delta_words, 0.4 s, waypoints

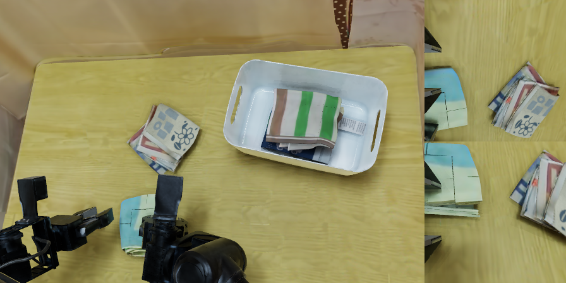R -279 827 63, -28 91 30, 94 33 -10, 56. L -416 786 80, 32 85 42, 95 -31 -10, 43. Camera 860, -19 94 28, 98 20 0

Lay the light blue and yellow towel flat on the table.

R right 23 up 32 away 1 tipaway 0 close 11 L right 0 tipaway 0 open 1
